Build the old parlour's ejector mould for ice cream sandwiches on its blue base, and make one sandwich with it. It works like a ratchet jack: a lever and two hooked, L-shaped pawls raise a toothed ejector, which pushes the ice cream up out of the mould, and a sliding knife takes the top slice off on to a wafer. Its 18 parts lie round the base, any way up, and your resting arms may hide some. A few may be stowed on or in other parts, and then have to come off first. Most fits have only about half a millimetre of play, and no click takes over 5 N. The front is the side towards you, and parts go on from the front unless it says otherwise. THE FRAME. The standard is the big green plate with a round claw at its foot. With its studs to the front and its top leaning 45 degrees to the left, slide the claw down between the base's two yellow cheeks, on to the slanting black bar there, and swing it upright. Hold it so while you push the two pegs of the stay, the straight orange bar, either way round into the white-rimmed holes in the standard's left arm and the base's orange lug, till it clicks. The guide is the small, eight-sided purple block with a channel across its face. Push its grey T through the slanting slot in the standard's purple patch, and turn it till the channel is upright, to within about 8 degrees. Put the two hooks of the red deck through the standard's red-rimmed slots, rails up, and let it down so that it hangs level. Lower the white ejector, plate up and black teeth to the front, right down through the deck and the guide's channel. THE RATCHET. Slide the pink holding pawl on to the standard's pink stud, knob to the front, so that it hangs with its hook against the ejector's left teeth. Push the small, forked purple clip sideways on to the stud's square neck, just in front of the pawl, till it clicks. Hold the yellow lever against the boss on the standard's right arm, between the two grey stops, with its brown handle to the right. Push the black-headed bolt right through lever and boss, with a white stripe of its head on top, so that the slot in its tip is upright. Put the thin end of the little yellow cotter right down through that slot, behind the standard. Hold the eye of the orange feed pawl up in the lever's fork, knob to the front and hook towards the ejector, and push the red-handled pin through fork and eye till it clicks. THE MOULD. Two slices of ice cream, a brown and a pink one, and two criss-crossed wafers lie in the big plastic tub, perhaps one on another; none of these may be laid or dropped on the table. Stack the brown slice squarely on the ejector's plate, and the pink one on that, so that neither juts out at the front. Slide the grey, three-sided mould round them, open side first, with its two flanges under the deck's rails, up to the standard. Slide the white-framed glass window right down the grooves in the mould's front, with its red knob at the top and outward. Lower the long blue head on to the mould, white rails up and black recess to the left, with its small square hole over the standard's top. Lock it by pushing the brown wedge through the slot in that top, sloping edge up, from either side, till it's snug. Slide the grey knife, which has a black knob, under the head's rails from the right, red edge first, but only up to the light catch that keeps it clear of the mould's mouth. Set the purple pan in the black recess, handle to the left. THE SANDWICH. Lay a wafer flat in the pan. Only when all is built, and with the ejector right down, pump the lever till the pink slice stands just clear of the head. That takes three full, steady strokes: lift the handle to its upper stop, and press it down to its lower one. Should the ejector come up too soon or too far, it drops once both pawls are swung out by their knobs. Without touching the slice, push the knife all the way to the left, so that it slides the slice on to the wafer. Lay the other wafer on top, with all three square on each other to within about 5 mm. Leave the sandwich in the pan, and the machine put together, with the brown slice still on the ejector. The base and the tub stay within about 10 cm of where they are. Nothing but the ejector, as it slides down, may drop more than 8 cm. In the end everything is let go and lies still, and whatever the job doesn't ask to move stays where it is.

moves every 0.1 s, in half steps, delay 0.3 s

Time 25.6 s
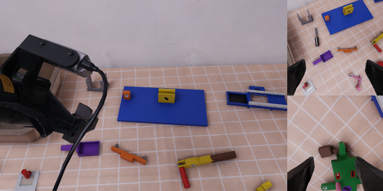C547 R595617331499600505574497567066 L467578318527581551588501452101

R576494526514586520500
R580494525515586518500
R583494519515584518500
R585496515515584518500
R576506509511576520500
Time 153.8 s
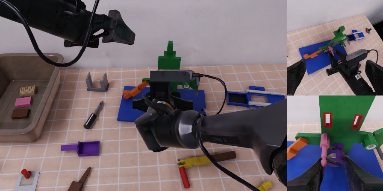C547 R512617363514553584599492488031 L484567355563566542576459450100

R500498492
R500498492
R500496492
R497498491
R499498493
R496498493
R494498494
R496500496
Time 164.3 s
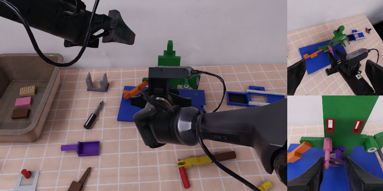C547 R511614364514553584599493488031 L484567355563566542576459450100

R511516480
R511514480
R509508489
R506504494
R507504496
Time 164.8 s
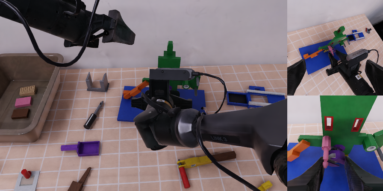C547 R512616364514553584599493488031 L484567355563566542576459450100

R506504494
R506504494
R506504494
R506504494
R506504494
R506504494
R504504496
R503502497
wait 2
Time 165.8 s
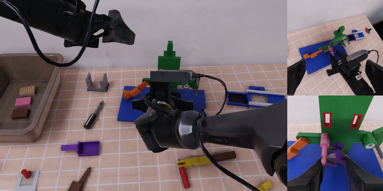C547 R512616363514553584599492488031 L484567355563566542576459450100

hold
R497500486
R494502475
R489504455499498507490
R479506442500498514490
R466508446496498533490
R456508453494498548490
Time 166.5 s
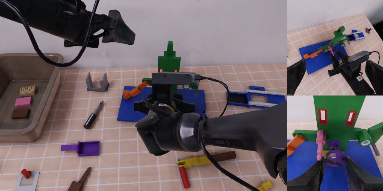C547 R513617361515553583599492487031 L484567355563566542576459450100

R444510460488498565490
R438510463484500575490
R434512456477502579490
R432512449470504580490
R441518449467504572490
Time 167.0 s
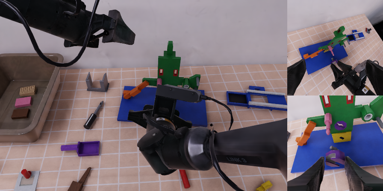C547 R507617350500558581597520485031 L484567355563566542576459450100

R448524450467504563490
R462538462476502544490
R475550474483502528490
R486540486490500513490
R493532493493498504490
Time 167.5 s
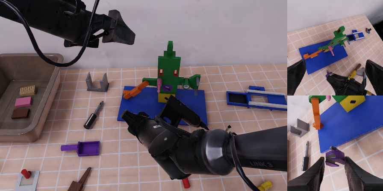C547 R496620341473566570575560472031 L484567355563566542576459450100

R497522494494496500490
R499520496496496499490
R501520496494498497490
R501518496
R501516496
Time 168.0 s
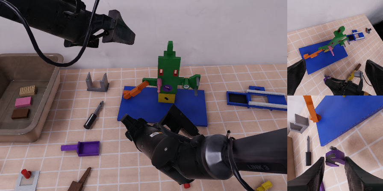C547 R493623339467565568568567469031 L484567355563566542576459450100

R500510497
R500504500
hold
hold
hold
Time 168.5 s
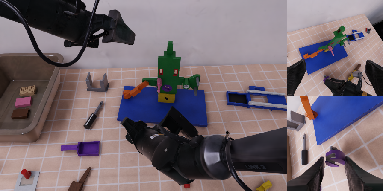C547 R493626338467567566569565468031 L484567355563566542576459450100

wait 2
R499500501
R499504501503500500490
R499508501
R497508503
R499508501
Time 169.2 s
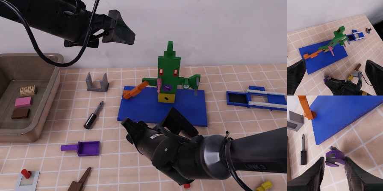C547 R494626338468568566569565468031 L484567355563566542576459450100

R500506503
R500502503
hold
hold
hold
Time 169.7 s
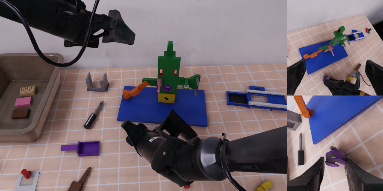C547 R493628338467568566569565467031 L484567355563566542576459450100

R501500501503500500514
R499498499500500500514
R499500499500498500509
hold
R501496493
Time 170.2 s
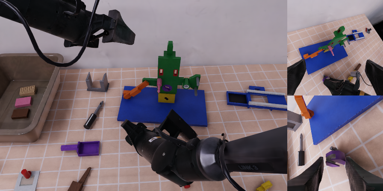C547 R493628338467567566569565468039 L484567355563566542576459450100

R504494490
R510482476
R514466466
R520452458
R523446452499502501500
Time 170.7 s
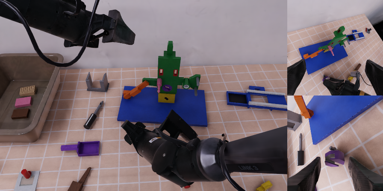C547 R494628338468568566569565468043 L484567355563566542576459450100

R519460465
R511476480
R504490493
R501492496
R503492497
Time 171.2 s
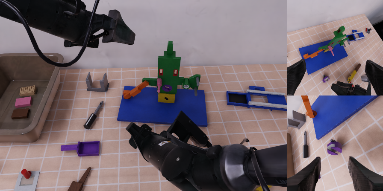C547 R497621331467568566569565468043 L484567355563566542576459450100

R503492497
R503494497
R501496499
hold
hold
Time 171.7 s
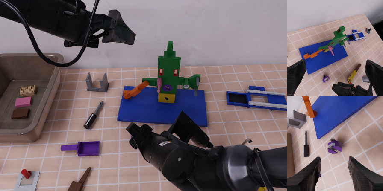C547 R497620330468568566569565467043 L484567355563566542576459450100

hold
hold
R507498507503500500540
R513494513506500497540
R528488528510502496540
R542482543516504493523
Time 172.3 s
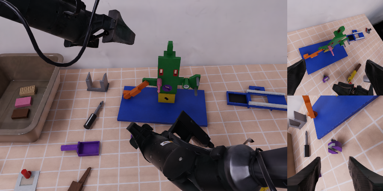C547 R498620330468568566569565467051 L484567355563566542576459450100

R555478553520506492510
R559476557523506492500
R568470560526504492500
R575464564530504490500
R584454568534502489500 L523512503503498497460
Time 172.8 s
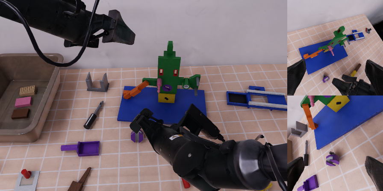C547 R505618336472564572571564471099 L484567355563566542576459450100

R592448570538502488500 L545522506506496494460
R592442564540498489500 L583550508509490492463
R593438557542494489500 L613572506511486489483
R583438542541486490500 L620594496514480492494
R576438529540480492500 L613608487516474496500
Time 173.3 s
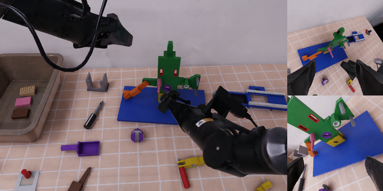C547 R522610349479549584575563482099 L488569356563564544577459451060

R559446506534474497500 L586616468516470504500
R547452490530468499500 L565618455518468510500
R530466468523462503500 L530618442518468518500
R519474451516458504500 L503616435520466523500
R504484462510470504500 L466608435515464527500
